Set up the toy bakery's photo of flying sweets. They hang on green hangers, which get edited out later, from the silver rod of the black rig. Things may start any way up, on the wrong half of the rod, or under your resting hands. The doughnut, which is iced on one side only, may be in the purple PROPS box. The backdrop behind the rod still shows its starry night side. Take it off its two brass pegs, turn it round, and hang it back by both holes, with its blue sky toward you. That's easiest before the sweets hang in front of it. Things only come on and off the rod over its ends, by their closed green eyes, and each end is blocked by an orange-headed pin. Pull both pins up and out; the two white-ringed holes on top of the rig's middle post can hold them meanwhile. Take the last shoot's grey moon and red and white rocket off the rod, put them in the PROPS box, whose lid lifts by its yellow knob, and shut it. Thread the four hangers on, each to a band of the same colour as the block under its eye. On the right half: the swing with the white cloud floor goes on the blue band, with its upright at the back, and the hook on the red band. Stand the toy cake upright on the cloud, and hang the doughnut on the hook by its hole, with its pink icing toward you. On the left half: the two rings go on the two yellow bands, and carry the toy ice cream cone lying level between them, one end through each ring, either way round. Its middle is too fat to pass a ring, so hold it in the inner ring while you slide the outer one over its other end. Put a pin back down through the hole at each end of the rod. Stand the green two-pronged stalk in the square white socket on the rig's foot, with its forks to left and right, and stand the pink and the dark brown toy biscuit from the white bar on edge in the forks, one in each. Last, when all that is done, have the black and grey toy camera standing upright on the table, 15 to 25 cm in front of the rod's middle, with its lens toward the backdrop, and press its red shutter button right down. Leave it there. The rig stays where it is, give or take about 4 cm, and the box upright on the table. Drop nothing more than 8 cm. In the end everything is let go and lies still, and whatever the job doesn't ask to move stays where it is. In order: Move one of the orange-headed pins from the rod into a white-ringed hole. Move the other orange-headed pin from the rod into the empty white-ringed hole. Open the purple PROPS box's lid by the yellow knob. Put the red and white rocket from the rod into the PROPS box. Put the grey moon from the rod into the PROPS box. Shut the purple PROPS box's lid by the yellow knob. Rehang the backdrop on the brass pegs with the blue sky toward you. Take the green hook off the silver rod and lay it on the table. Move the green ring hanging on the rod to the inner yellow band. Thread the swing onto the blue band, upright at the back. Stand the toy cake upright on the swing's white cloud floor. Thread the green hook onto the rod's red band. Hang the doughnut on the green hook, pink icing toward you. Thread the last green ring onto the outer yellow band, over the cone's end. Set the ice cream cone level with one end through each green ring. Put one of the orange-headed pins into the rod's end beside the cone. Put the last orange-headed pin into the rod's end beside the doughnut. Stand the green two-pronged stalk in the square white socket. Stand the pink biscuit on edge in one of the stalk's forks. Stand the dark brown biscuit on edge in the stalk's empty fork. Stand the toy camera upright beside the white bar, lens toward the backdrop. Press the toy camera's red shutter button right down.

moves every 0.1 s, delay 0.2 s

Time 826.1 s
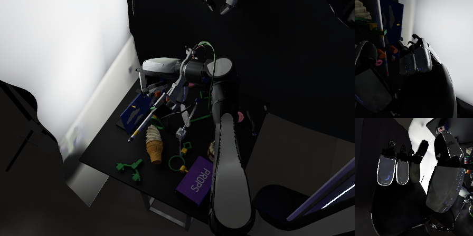C558 R534656450472586456585500447017 L488662361491600504419490557045

R498492525503511499500 L508485505494509498500
R498495512502505499500 L512488507495510498500
R498498501 L517492505492513498500
R498498499 L522495507491515496500
L523497508490516496500
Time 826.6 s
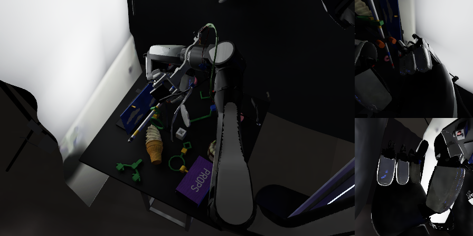C558 R534653461467587464575501434017 L492655362492599491430501571045

L525502508490515496500
L525504507490515496500
L524505507490515496500
L523506507490515496500
L521507508490515496500
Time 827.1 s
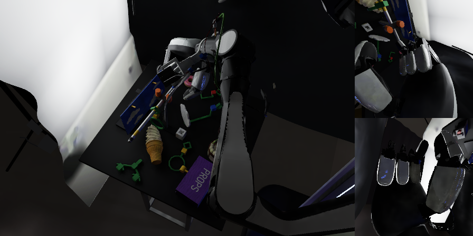C558 R534653461467587464575501434017 L502655364493597476450518585045

L521509508489515496500
L520509509490516497496
L521510509490516496500
L521512509490516496500
L520513509490516496500
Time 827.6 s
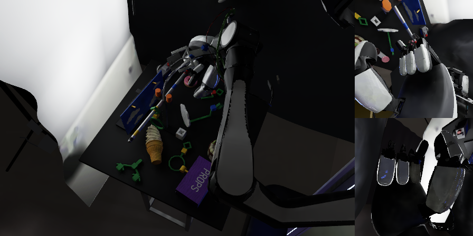C558 R534653461467587464575501434017 L513658367488591459479538590045

L521515509490516496500
L521517509490515496500
L520518509490516496500
L520519509491516496500
L520519509491516496500
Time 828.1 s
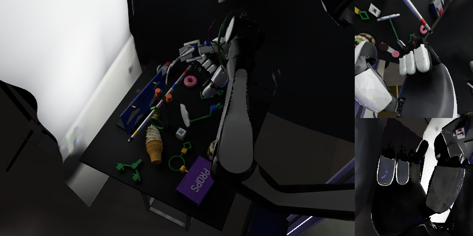C558 R534653461467587464575501434017 L521664371479584449507553584045

L520519509490517496500
L520520509491517497500
L521520509491516497500
L523521508491516496500
L523521508491517496500
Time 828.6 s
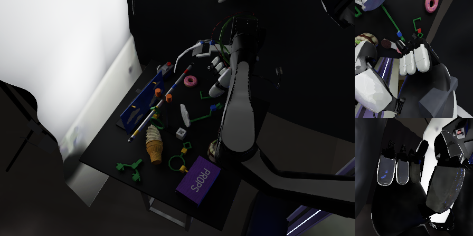C558 R534653461467587464575501434017 L530672375467577445534564569045

L522522507492517496500
L522523506492517496500
L518524505492516497500
L515522504493513497500
L512518502494510498500
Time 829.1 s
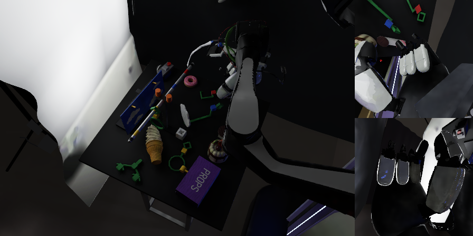C558 R534653461467587464575501434017 L538682379454572448555569547045

L507511501496505499500
L506509501497504499500
L504510501498505499500
L505511500497505498500
L505510499497505498500
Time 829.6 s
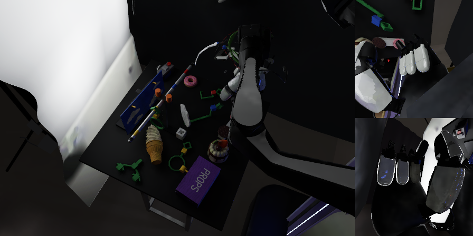C558 R534653461467587464575501434017 L542688381448570450563570534045

L504509500497504499500
L504509500498504499500
L504509500498504499500
L503506499498502499500
L502504499
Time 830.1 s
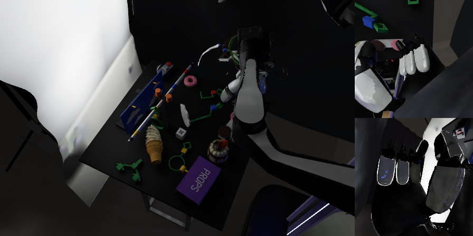C558 R534653461467587464575501434017 L543692381445569453566570526045

L501502499
L501502499
L501502499
L501502499
L501502499
hold
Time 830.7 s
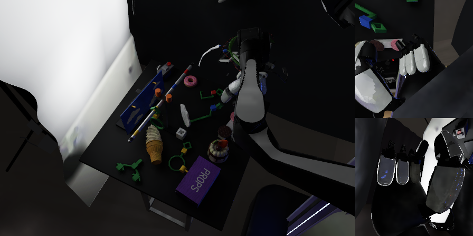C558 R534653461467587464575501434017 L544693381445569453567570524045

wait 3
L494505501
L489509502500500501500
L489509501
L491507500500499501494
L492507500500500501494
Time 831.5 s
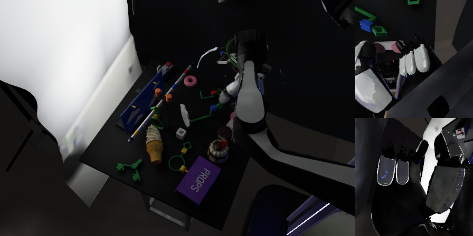C558 R534653461467587464575501434017 L542695381445569452567570524045

L492506501
L494505500
L495504500
L495505501
L493505501
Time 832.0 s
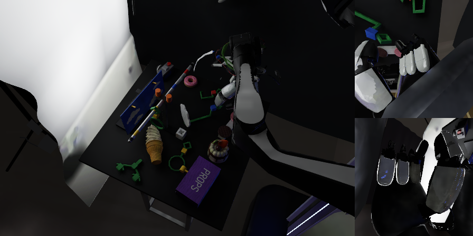C558 R534653461467587464575501434017 L539698381445568452567571523041

L494505500
L496503500
L498501500
hold
hold
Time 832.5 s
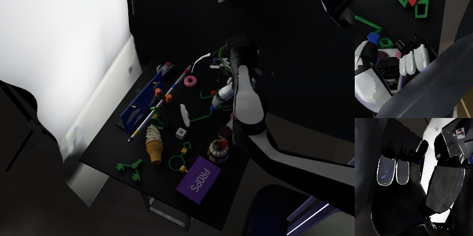C558 R534653461467587464575501434017 L537700381445568452567571523041

hold
L499499501
L498498502
L498498501501500500469
L499498501500500500469
L499498501500500500480
L500498501500500500490
L500498501500500500490
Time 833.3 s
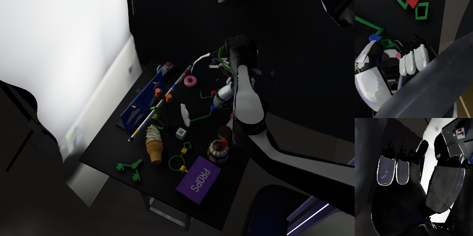C558 R534653461467587464575501434017 L536700382444568452567571524022

L500498501501500500490
hold
hold
hold
hold
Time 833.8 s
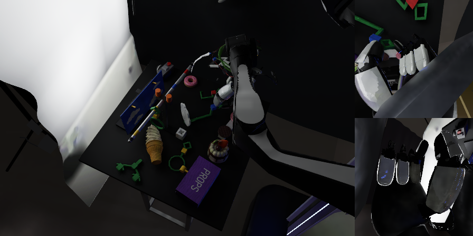C558 R534653461467587464575501434017 L536700382444568453567571524022

L499492500500499498490
L498484500500498497490
L498474502501495495490
L498470504502493494490
L497480503502495496490
L497492501
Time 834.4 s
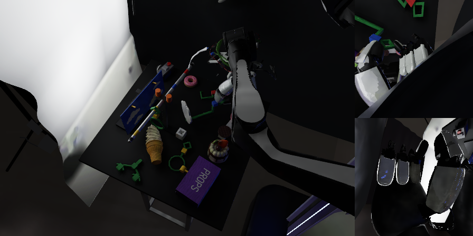C558 R534653461467587464575501434017 L537693383450572451569567527022

L499501498
L499502498
L500502499
L500502499
hold
hold
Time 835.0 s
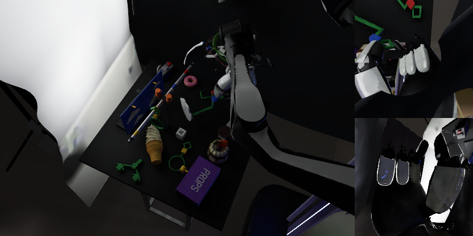C558 R534653461467587464575501434017 L536689383453574451570565530021

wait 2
L502495503502493496490
L503489506504486493490
L499486509506483492490
L495485510507482493490
L495487509506482493490
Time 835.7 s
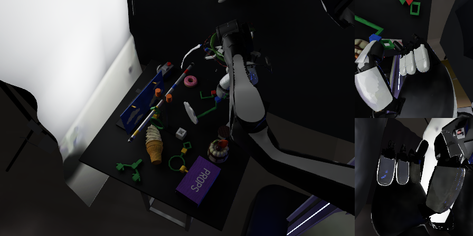C558 R534653461467587464575501434017 L538688384464577448571559539021

L496489508506482494490
L496489509507482495490
L494489509508482495490
L494489510507481496490
L493489510506481497490
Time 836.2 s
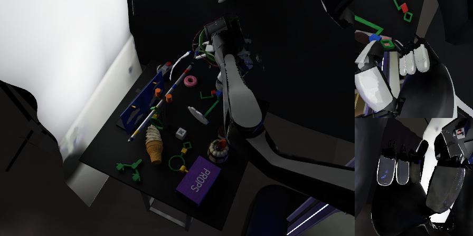C558 R534653461467587464575501434017 L538683387487584447561549562021

L493490511507482499490
L493490511507482499490
L493491510506482499490
L492491510506481499490
L492491511507482500490
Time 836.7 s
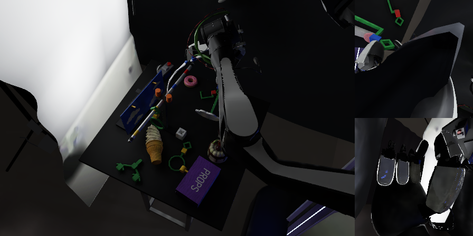C558 R534653461467587464575501434017 L536679392511589456536538585021

L492491511507482501490
L492491510508482501490
L492490510508483501490
L491490509508484501490
L491490509509484502490
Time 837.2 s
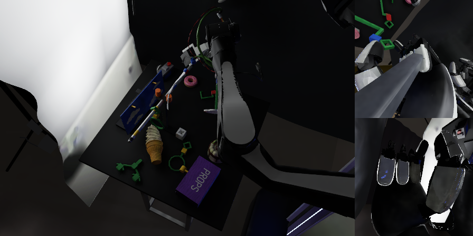C558 R534653461467587464575501434017 L533676397526592470505529595021

L492491508509483503490
L492491508508484504490
L492493507508485504490
L492494506508485504490
L492495505508485505490
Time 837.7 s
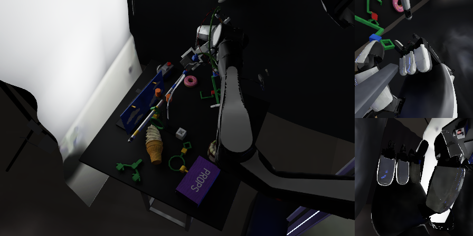C558 R534653461467587464575501434017 L529672401530595492473516595021

L492496504508485506490
L493497503509486508490
L494498503509487509490
L496500503509488509490
L497501503510488509490
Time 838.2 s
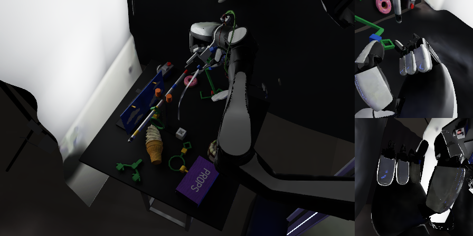C558 R534653461467587464575501434017 L525669405521596517446497584021

L498501503510489511490
L499501503510489512490
L499502503510490512490
L499502503510491512490
L498503503510491513490
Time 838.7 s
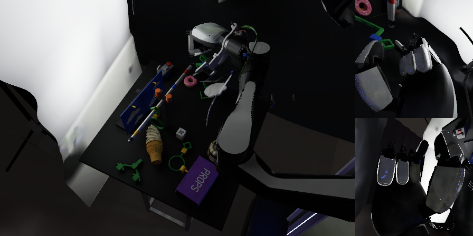C558 R534653461467587464575501434017 L521669406498593538431472567021

L497503502510491514490
L497505501510493514490
L496506499509494513490
L498505498506496509490
L498505498504497507490
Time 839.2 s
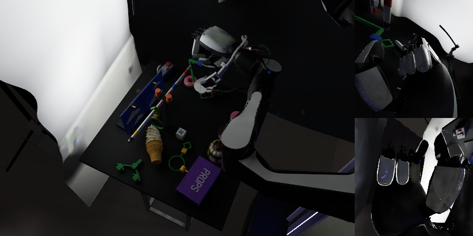C558 R534653461467587464575501434017 L518669407472581552432445549021

L497503498505498508490
L495504496505498509490
L496506496504498508490
L498504498503498505490
hold
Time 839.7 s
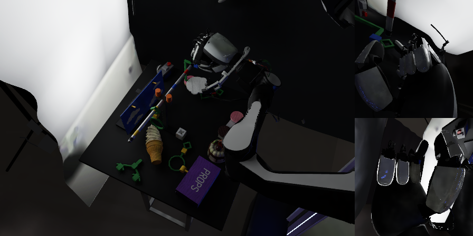C558 R534653461467587464575501434017 L516671405459570558439431540021

hold
L501498501
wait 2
L498497499500501500490
L497495498501502501490
L496495498
L497497499
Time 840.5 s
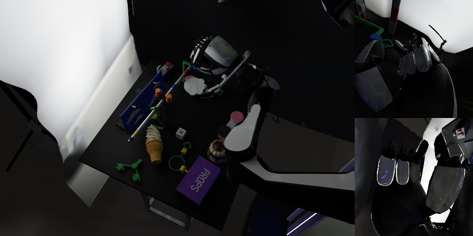C558 R534653461467587464575501434017 L516672405456568559441429538021

L498499499
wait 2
L498499498500499499490
L497499497
L495499494
L493500490
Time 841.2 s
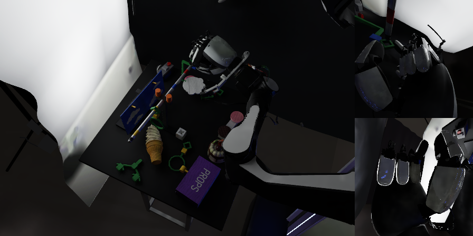C558 R534653461467587464575501434017 L515671404456567559441428538021

L491501486
L490502485
L488503481
L486502478
L484501475
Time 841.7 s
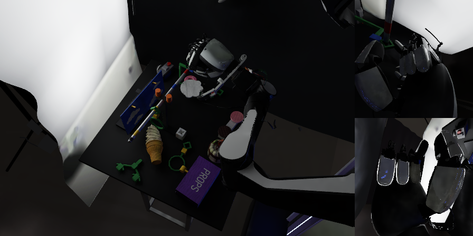C558 R534653461467587464575501434017 L512670400456567560441428538021

L483501474
L482502474
L482502474
L484502476
L486501479
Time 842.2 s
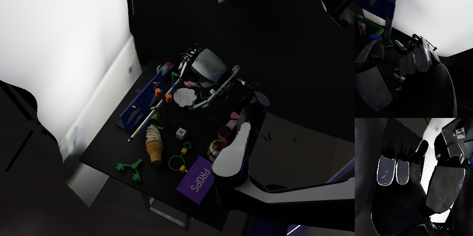C558 R534653461467587464575501434017 L506670390456567560441428537021

L489501483
L493501489
L495502491
L496502492
L495502492
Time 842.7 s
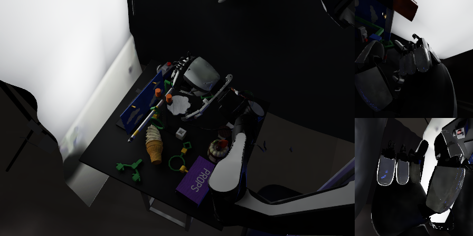C558 R534653461467587464575501434017 L501670383456567559441428537021

L495501492
L495501491
L495501491
L496502493
L498501496
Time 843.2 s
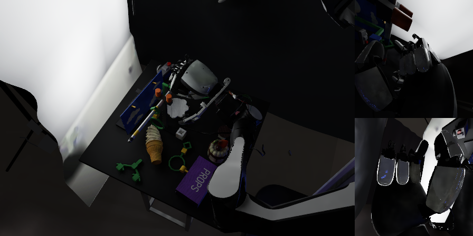C558 R534653461467587464575501434017 L499670380456567560441428537021

hold
hold
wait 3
L500501500499500500514
L500501500499500500505
hold
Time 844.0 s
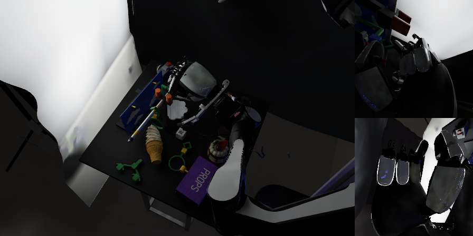C558 R534653461467587464575501434017 L498671378456567559441428537021

hold
hold
L508491498500500500517
L517481497501500500517
L522478497501503497513
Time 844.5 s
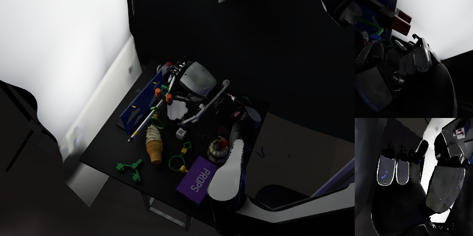C558 R534653461467587464575501434017 L499671378456568558441429538023

L523481496499505495509
L519494488496508491510
L517503482495512488508
L513512474493512487517
L510516468492511487515
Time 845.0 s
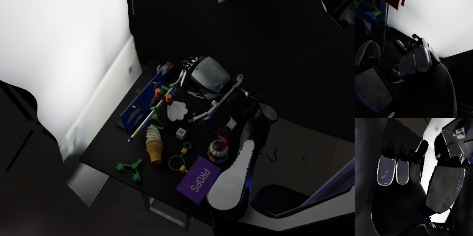C558 R534653461467587464575501434017 L509665375468573560439436546035

L505510477495506492512
L505509478495506492518
L511511477494509489516
L515516471491511487522
L513517468491510487518
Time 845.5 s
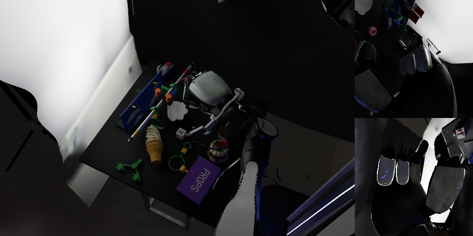C558 R534653461467587464575501434017 L516671365493583556437453562050

L506510478495505492513
L507510478494505493517
L513514475493508489515
L511511480495507491511
L507514478494505493508
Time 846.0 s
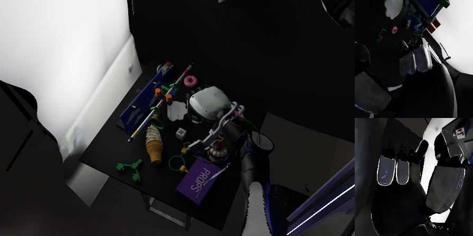C558 R534653461467587464575501434017 L523677355517587546440472575069

L510517477493506493506
L511517477492506493505
L507517484494504494500
L505517490495503495500
L504517493495503497500
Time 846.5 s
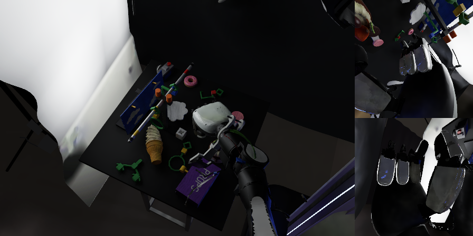C558 R534653461467587464575501434017 L529684346534587535446488583075

L503514496496503497500
L504511497497503497500
L503510498498502498500
L503509498498501498500
L503509498498501498500
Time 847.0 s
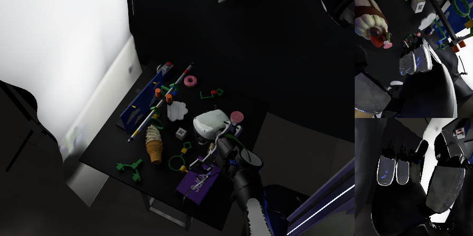C558 R534653461467587464575501434017 L531690343540587528449496586075

L503508498498502498500
L502508498498502498500
L501505499
L501503500
hold
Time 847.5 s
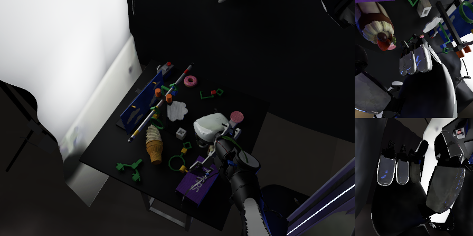C558 R534653461467587464575501434017 L532693342543587525451500587075

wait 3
L498507499
L496513498
L496517498
L496515499
L499512500
